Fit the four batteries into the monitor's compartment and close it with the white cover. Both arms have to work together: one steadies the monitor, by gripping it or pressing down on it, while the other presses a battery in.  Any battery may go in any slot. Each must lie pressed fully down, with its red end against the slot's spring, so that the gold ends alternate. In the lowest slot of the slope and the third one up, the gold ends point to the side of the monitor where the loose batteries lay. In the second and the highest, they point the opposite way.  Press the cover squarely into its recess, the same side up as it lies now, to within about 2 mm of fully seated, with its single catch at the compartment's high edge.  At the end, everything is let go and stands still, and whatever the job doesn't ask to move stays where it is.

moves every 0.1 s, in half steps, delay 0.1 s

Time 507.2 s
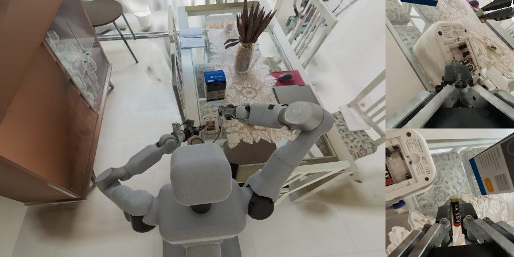C558 R534761442473574561513440579013e590639345 L511771425569538562572455448000e385748324

R407520420524480511500
R428524446512486507490
R455528463500496503490
R477510490502498501504
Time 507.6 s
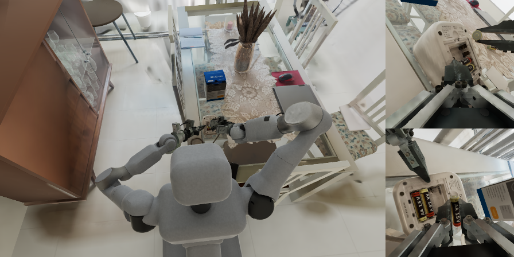C558 R518764430461562568510429570013e592642348 L511771425569538562572455448000e385748324

R489504494
hold
R499500502500500500490
hold
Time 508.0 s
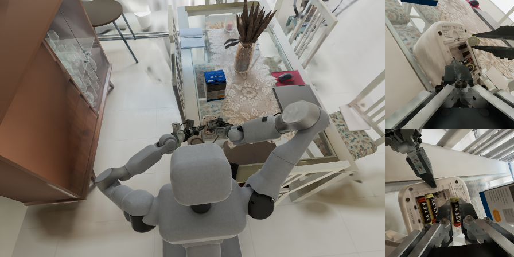C558 R516765429461562568509429570013e590644350 L511771425569538562572455448000e385748324

R490504503499500502504 L500512500
R480508502499500504500 L500526500
R479516504 L498526499
R484522508 L496518499
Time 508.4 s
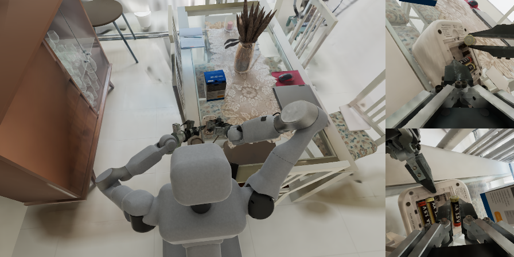C558 R514766429460562568510430570013e590645351 L512772425570537562571454447000e385749324

R491522508499498502490 L494516501
R495516506 L494516501
R504508505500500500504 L493516499
R508504503 L493516499
